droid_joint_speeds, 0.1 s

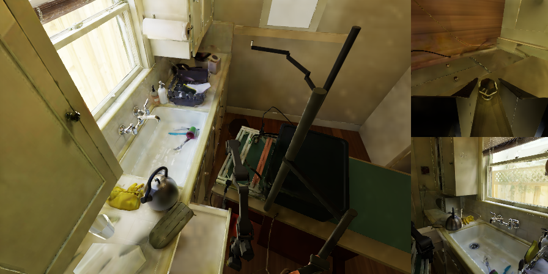R joints 117 169 126 -17 22 -77, -220 571 29, 13 57 -81, -18 82 55, 26. Camera -196 826 1250, 29 -61 -73, -90 -43 0

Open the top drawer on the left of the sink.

[0.11, 0.09, 0.21, -0.16, 0.05, 0.08, 0.76]
